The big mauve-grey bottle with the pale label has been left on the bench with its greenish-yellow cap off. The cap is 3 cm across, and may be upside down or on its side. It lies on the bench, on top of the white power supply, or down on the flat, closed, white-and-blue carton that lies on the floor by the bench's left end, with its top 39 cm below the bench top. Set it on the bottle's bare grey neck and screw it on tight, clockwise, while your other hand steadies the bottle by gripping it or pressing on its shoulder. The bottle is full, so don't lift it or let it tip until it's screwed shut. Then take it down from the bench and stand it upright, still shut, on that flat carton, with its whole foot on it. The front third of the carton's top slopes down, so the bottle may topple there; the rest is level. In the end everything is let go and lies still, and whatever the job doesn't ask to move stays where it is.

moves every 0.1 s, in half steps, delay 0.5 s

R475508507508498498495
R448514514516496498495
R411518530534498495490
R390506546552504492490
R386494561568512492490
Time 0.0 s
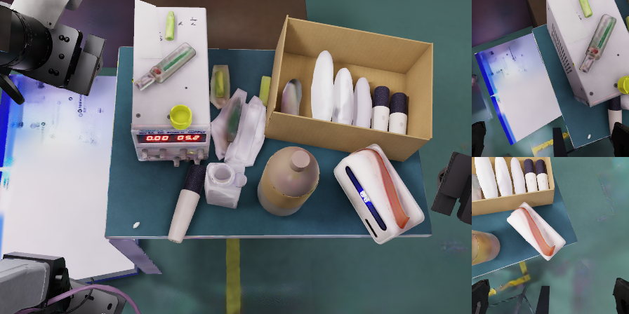C569 R585636300514587547596501471090 L458639342514589543594501467090

R393482572577520494490
R393482574578520498490
R387482571577516502490
R379480565576512507490
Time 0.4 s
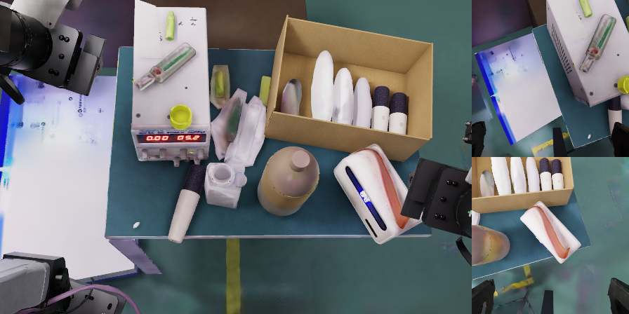C569 R574641302511584553597501477080 L458639342514589543594501467090

R374476562575510509490
R372474563576508513490
R369478562574504515493
R377488559573502516500
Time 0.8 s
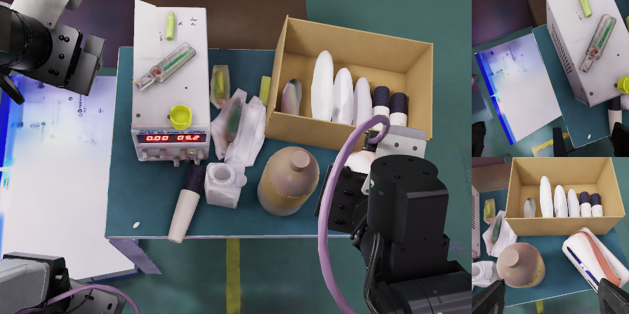C569 R549647308510566575599502486065 L458639342514589543594501467090

R382490556573500516500
R396502554565498512500
R403510548560496509500
R418516540549496506500
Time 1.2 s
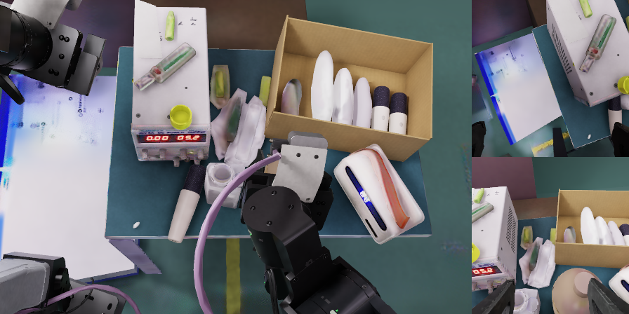C569 R525653316504543590600503494051 L458639342514589543594501467090

R432516531540496502500
R456498520530498504500
R467486517522500506500
R480474510517500508500
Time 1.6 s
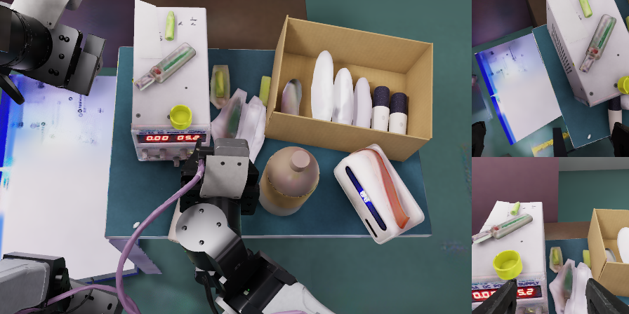C569 R505665324499521598600502500049 L458639342514589543594501467090

R489476505512500505500
R492482500507500504500
R494488500
R494492500
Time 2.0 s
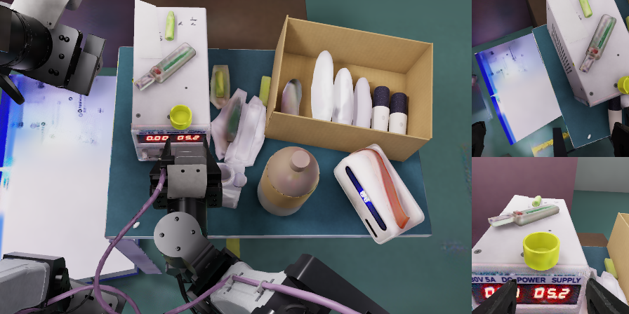C569 R495676329496509599600496504049 L458639342514589543594501467090

R494492500
R494494500
R496496501
hold
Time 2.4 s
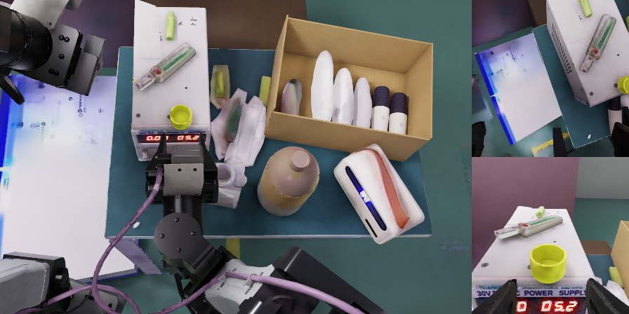C569 R494674330496505600600498504049 L458639342514589543594501467090

hold
hold
R499504513504502499500
R498506525506502500500
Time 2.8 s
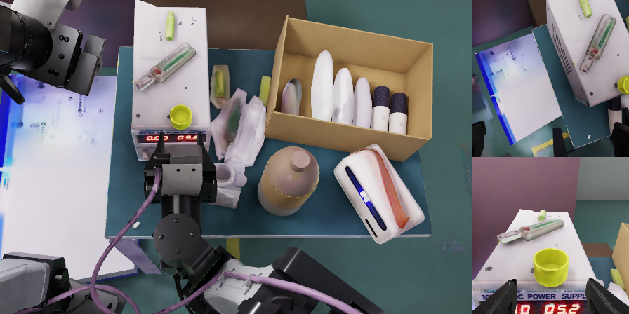C569 R493672330496503600600499504049 L458639342514589543594501467090

R500506537510500499500
R501502543515500500500
R505494544515500502500
R500492539515498502500
R499488527513496503500
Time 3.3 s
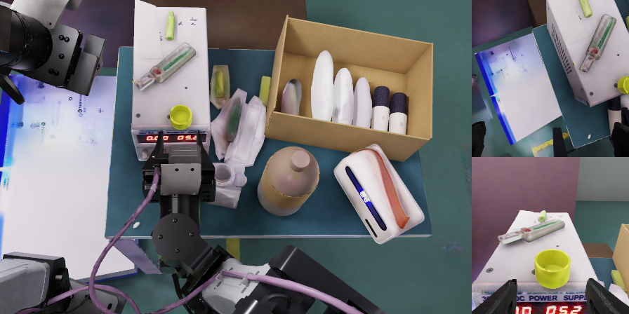C569 R493673330496502600600499504049 L458639342514589543594501467090

R499492521508496500500
R501496512504496499500
R502498508
R502500506
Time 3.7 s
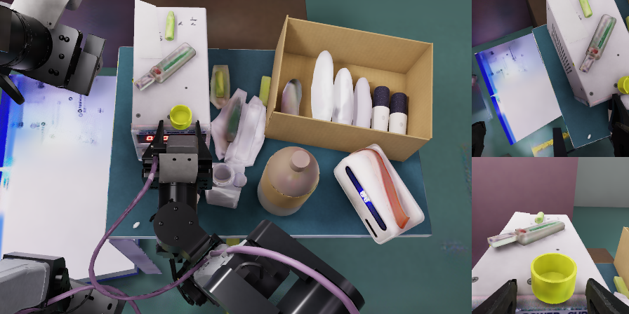C569 R493675337498497600600498501049 L458639342514589543594501467090

R501502504
R501502504
R501502504
R501502504
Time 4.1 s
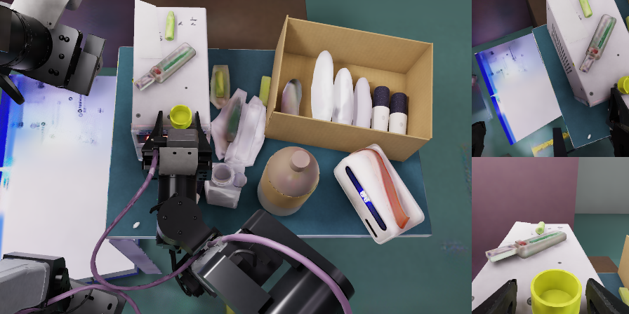C569 R492674339498493600600499502049 L458639342514589543594501467090

R502502501
R501502502
hold
hold
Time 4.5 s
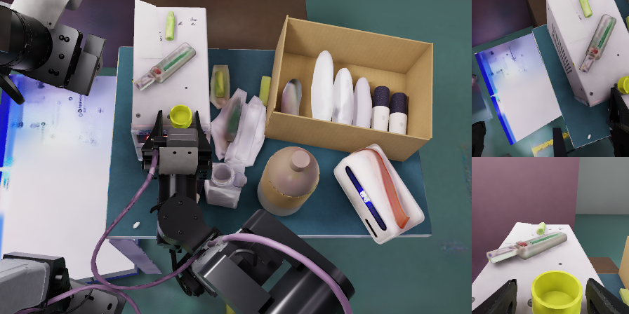C569 R492674339497493600600499502049 L458639342514589543594501467090

hold
hold
R502502499500500500460 L500500500500500500495
R502502499500500500460 L500500500500500500495
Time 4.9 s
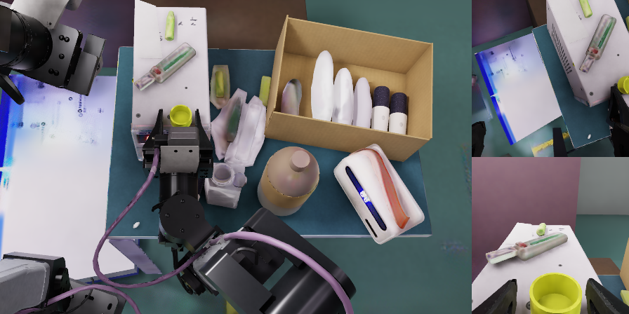C569 R492674340497493600600499503049 L458639342514589543594501467090

R502502499500500500469 L500500500500500500490
R502502499500500500469 L500500500500500500490
R502502499500500500469 L500500500500500500490
L500500500500500500490
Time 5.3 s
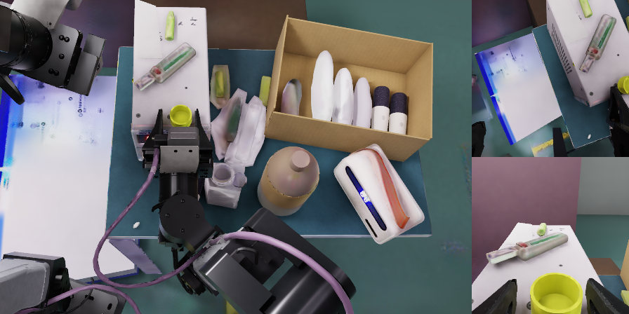C569 R492674340496492600600499504041 L458639342514589543594501467089

L500500500500500500490
L500500500500500500490
L500500500500500500490
L500500500500500500494
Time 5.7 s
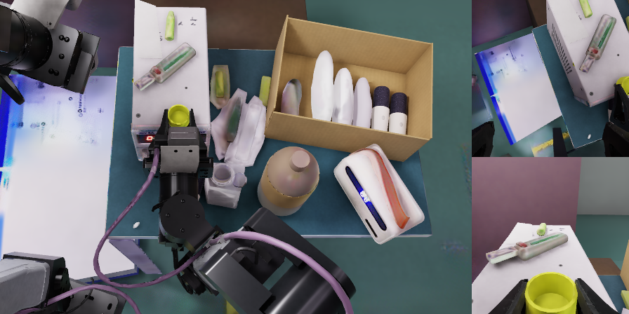C569 R492674340496492600600499504033 L458639342514589543594501467076

hold
hold
hold
hold
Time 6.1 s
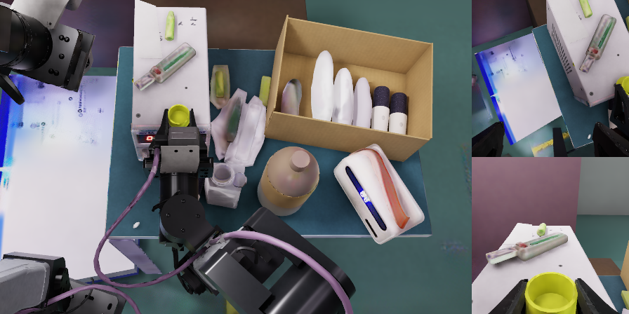C569 R492674340496492600600499504033 L458639342514589543594501467061

R500482494
R504464491501500502490
R504456484487492514490
R503448481476486525490
R503456479463482541490
R501482479451478550490
R506510476441478551490
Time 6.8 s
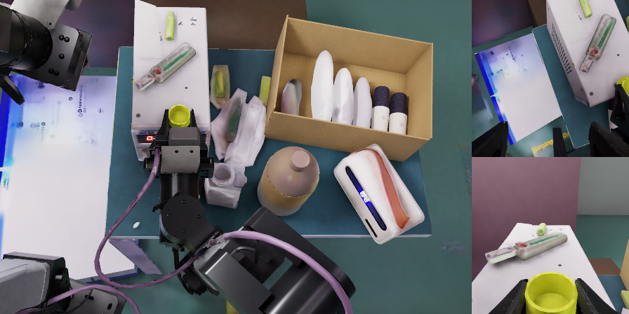C569 R493674340496492600600499504033 L458639342514589543594501467057

R511524470435478552490
R519520462431478560490
R521512455429478566490
R524500450424480574490
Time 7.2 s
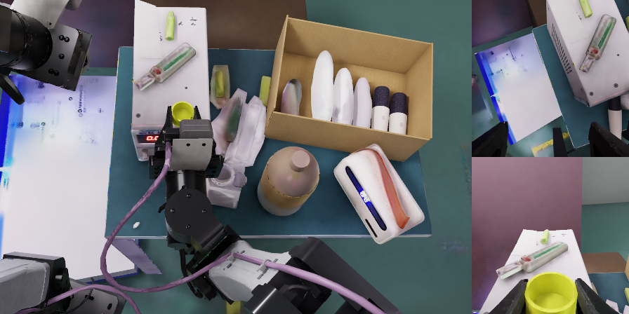C569 R494665337491500600599511509033 L458639342514589543594501467057

R523490444420480579490
R521474445419480584490
R516458444420482587490
R514454444419482586490
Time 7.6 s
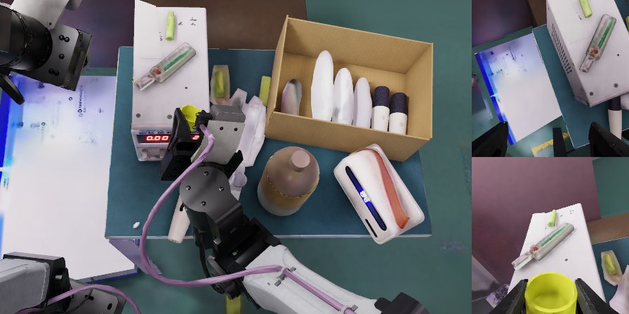C569 R498663334478522595591540512032 L458639342514589543594501467057

R512454443421482585490
R514454443419482584490
R514452443419484586490
R516446444418486588490 L526506495493492498500
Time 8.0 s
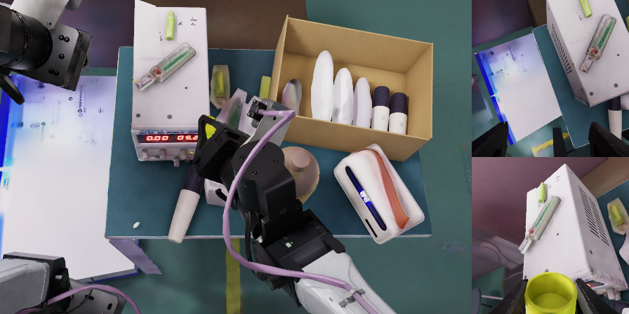C569 R506661330460542582569572496032 L458639342514589543594501467057

R517448448414486589490 L551512491486484493500
R521458453410488590490 L592522482472470489500
R524460456408488591490 L615528474461456486500
R526460456409490592490 L628530468454444483500
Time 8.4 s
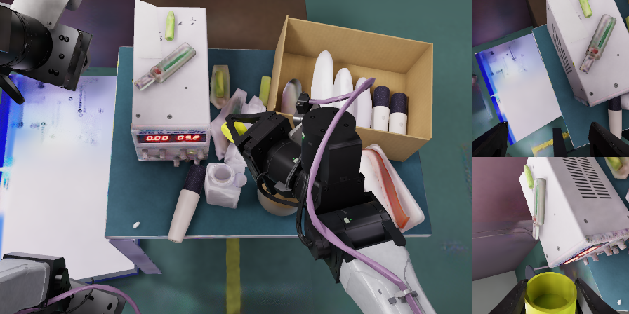C569 R514657327441549564537587467032 L458639342514589543594501467057

R528458457409492592490 L627534464450434484500
R539462459414498591490 L622534461450430484500
R546466463420502587490 L624532459449428487500
R543486474439504568490 L626532458448430485500
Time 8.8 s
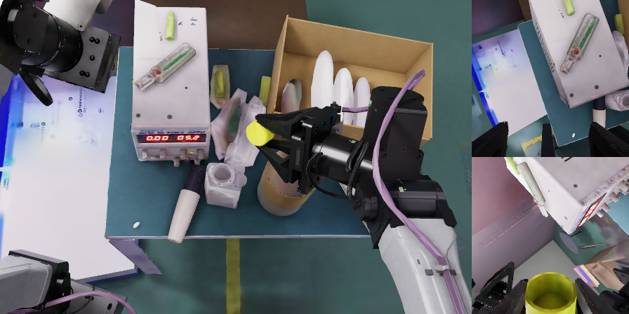C569 R522653325422542545501574433032 L469641341516592536595495470057

R533506485455504549490 L631532457446432485500
R517518493471500530490 L625532457446436485500
R506520498484498519490 L619528458449440487500
R499508498491498513490 L595522460456448489500
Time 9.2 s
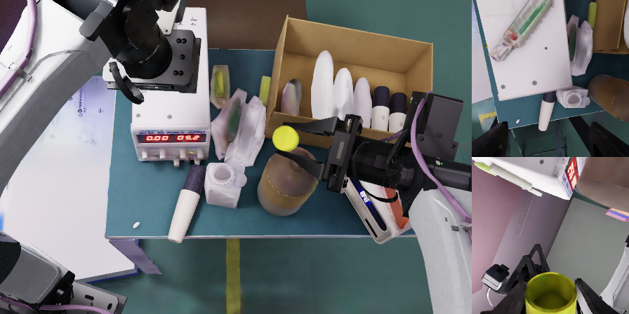C569 R531654322409523534475534409032 L493647338518597518598483494057

R497496495495498512490 L578518465461456492500
R497482495497500511490 L552512472467468494500
R497480495497500511490 L536508480476476496500
R495478495496500509490 L518506483484484500500
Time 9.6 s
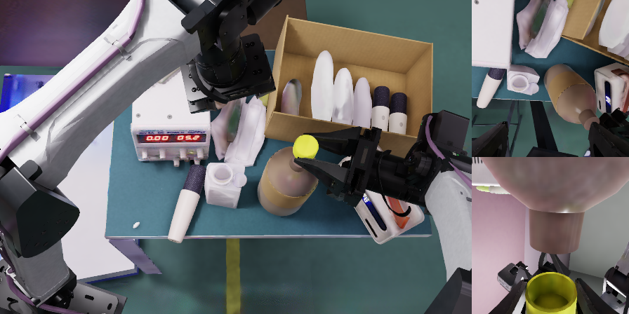C569 R538661322407512533467505406032 L517652334524597503594476525057

R495478495496500509490 L507504486488490501500
R494478493494500510490 L503504487490494503500
R494478491494500510490 L499506490491496504500
R494478491496500509490 L497506490493498504500
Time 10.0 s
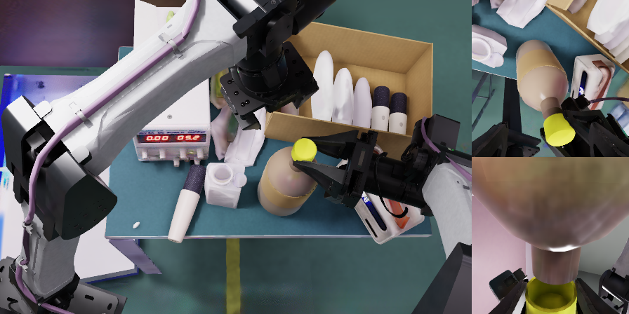C569 R538664322406511533468503405032 L529655331530595493585476546057

R496482493 L497506490493500504500
R497484495 L497506490495500503500
R498492499 L497506490495500503500
L496502493
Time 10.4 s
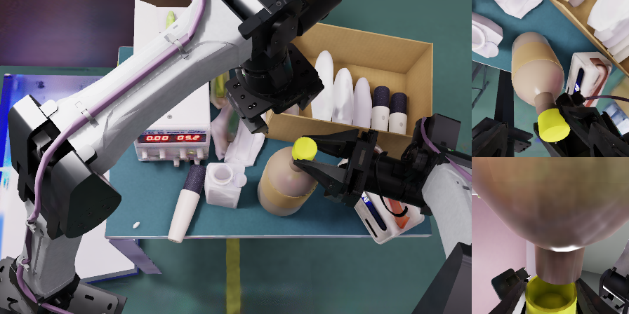C569 R538664323406510533467502406032 L531655330532594491583477551057

L497502495
hold
hold
hold
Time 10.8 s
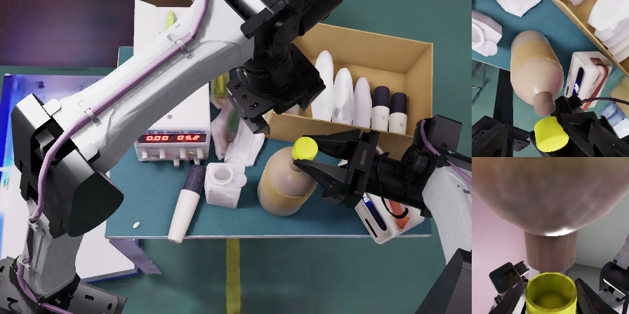C569 R538661322406508533467500406032 L531655330532594490583478552057

R502504499
R504504499
R504516499
R502528499
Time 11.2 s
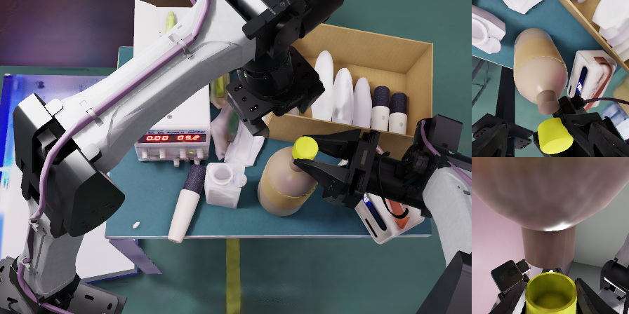C569 R538661322406507533467499406032 L531655329531594488583480552057

R503532503
R503536503
R503538503
R503540503
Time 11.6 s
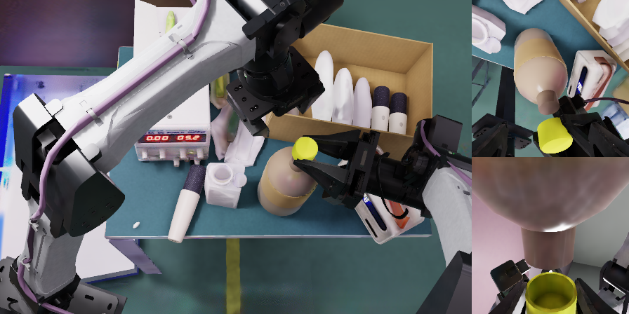C569 R537661321406507533467500406032 L531655329531594488583480552057

R503540505
R503540505
R503536505
R503538503
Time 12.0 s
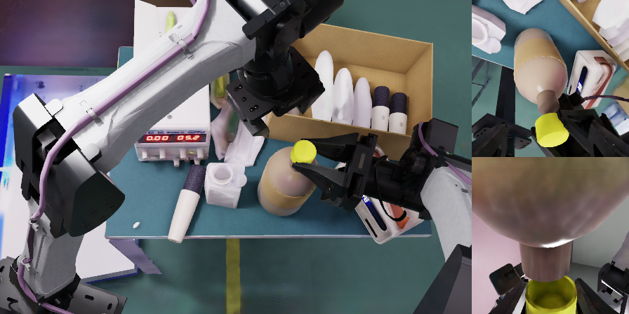C569 R537663321406507533467500406032 L531655329531594488583480552057

R503538503497500495490
R503534503496500493490
R502532501494500493490
R502532501494500493490
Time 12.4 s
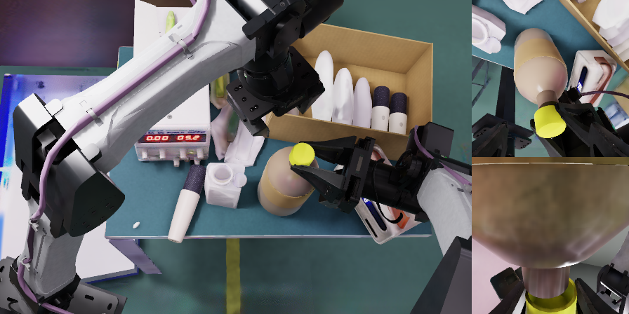C569 R537665321406505533467501406032 L531655329531594488583480552057

R502532501494500493490
R502526501495498495490
R500514500
hold
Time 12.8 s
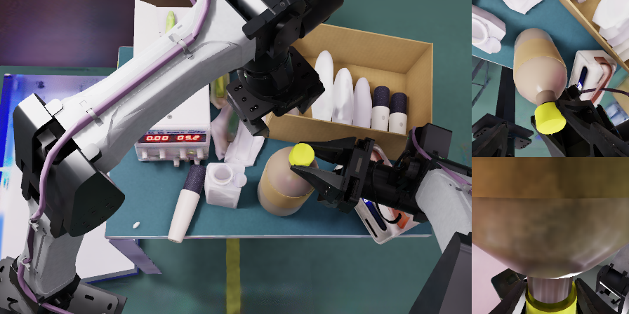C569 R537666321406505533467502406032 L531655329531594488583480552057

hold
hold
hold
hold
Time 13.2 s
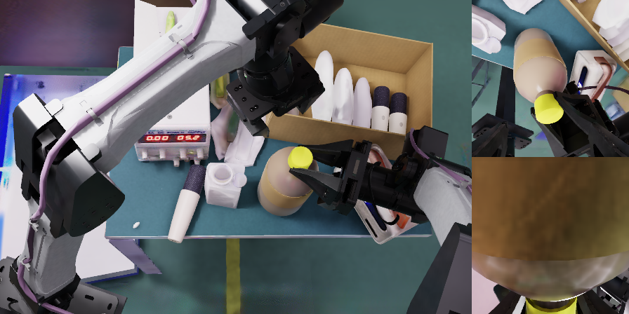C569 R538670322406507533467501406032 L531655329531594488583480552057

hold
hold
hold
R500502500499500498540
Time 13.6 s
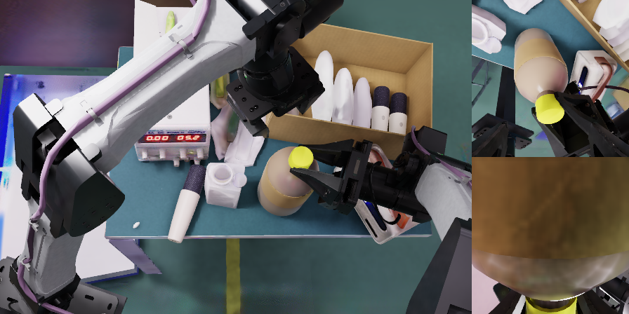C569 R538670322406507532468501405032 L531655329531594488583480552057

R500504500499500498540
R502504499500500500540
R501494502501502504521
R506502498501504502516
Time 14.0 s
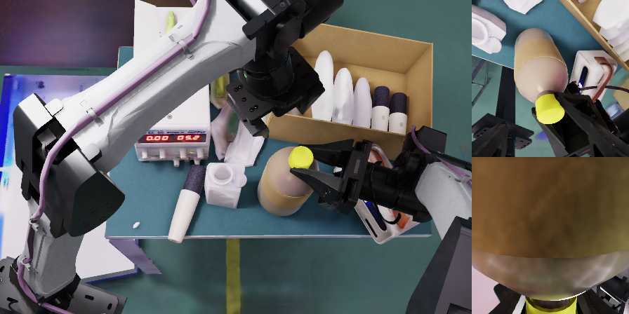C569 R538670322406507532468501405032 L531655329531594488583480552057

R512510497501508498507
R514524496502510493500 L505506497504484507500
R518528499504512491500 L513514493507468517500
R514522507510508489500 L525526477512452528500
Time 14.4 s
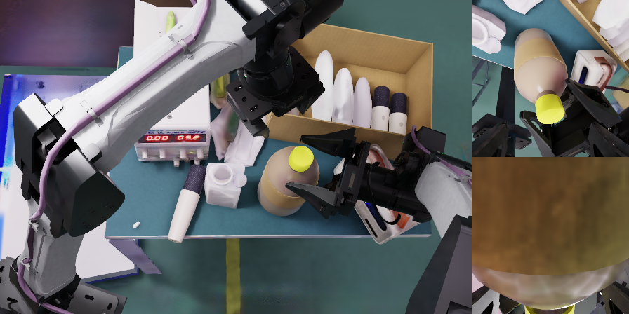C569 R538672321406511532468500405079 L531655329531594488583480552057

R510524508508506492500 L534534466516440535500
R506516507507504494500 L535546468512444538500
R503510505506504498500 L531554477510448539500
R501502504 L511556493505464534500
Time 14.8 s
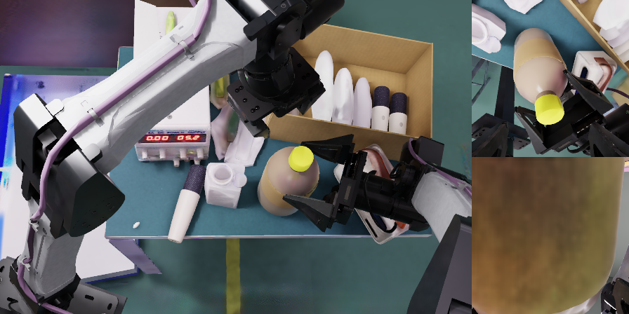C569 R539678320407514534465496406089 L531656328530595489582481555057

R501496504 L493554504499478529500
R501492502 L484538508497488521500
R501490502 L488524509498492515500
R500488500505500505500 L490512509501494510500
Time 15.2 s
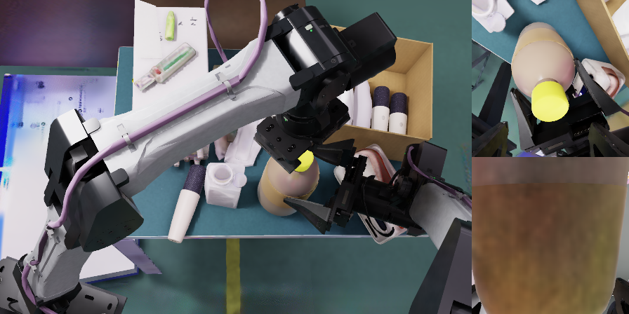C569 R540683320409519536463500407090 L539661320517599498572489569057

R498488501505500505500 L489506507500496508500
R498488501505500505500 L487504507500496508500
R500486500505500505500 L487504506500496508500
R500486500 L489504505500496508500
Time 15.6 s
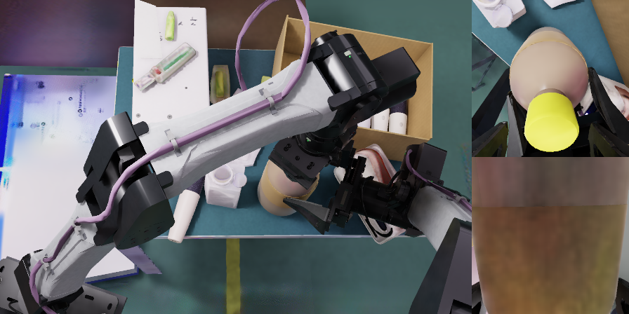C569 R540684320409520537462499408090 L541669319505600499566497575057

R500486500 L489506507500496508500
R500488500 L489506507500498506500
R500490500 L491504504
R498492501 L493500504
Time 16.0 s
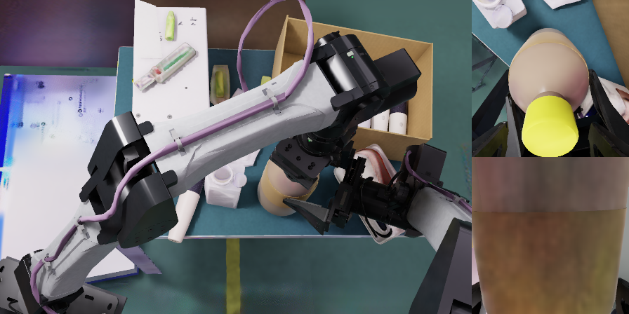C569 R540685320410520538462500408090 L541670319505600498565498576057

R501494502 L496500501
hold
hold
hold
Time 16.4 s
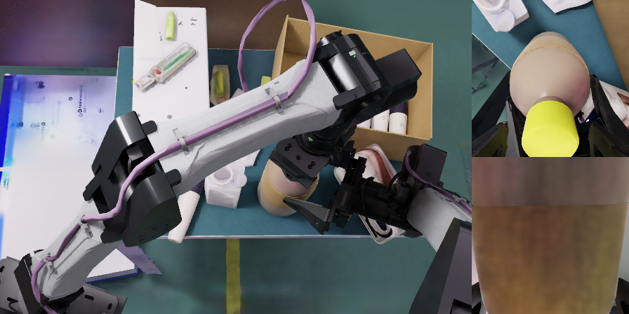C569 R540684320409518538462500408090 L540670319502600499564500577057

hold
R501500504499500498460 L502500501500500500495
R502500506499500498460 L503500505502500499495
R501502504498500499460 L503500503500500500490
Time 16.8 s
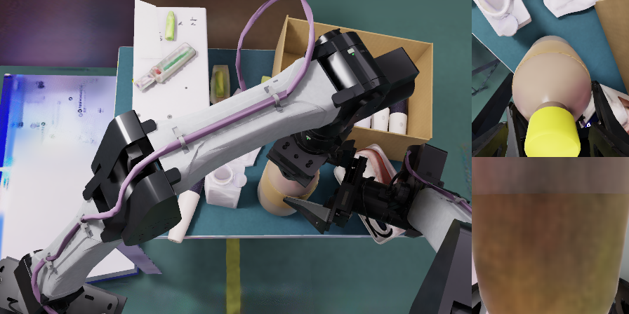C569 R540683320409517538462500408090 L539670320501600498564501577057

R501502504498500499460 L501500504500500500490
R501502504498500499460 L499500502500500500490
R501502504 L498500501500500500490
R501502504 L498500501500500500490
L498500499500500500490
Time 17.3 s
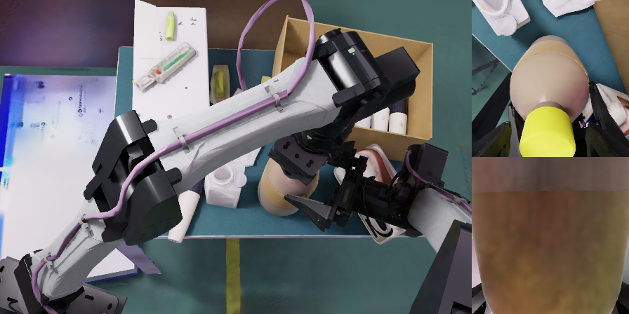C569 R540683321409517538462501408083 L540670320501600499564500577051

L500500500500502500490
L500500500500500500490
L500500500500500500495
L500500500500500500495
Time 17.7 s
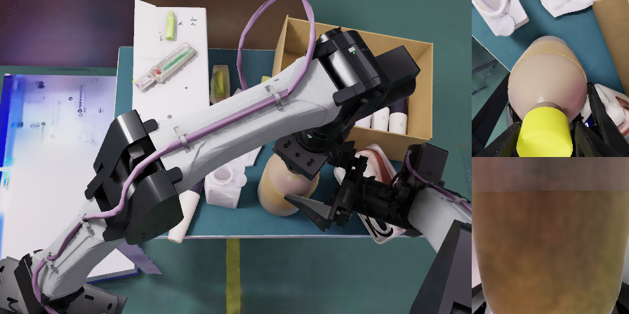C569 R540683321409517538462500408083 L540670320501600499564500577036

L499510498499500502495
L498518499499500502505
L498526499497500505500
L497530497497500505500
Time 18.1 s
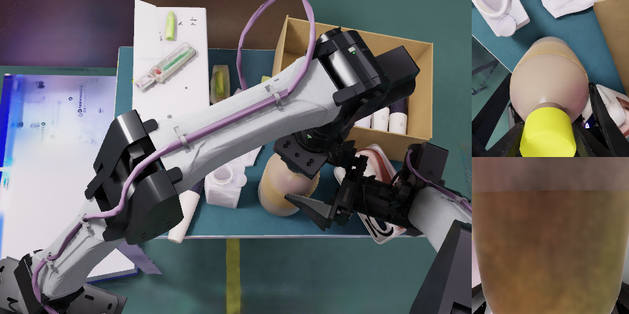C569 R541683321409518538462500408083 L540670320501600499564500577033

L497532497496500507500
L497532497496526507500
L497532497496550507500
L497532497496572507500
L495532497494584508500
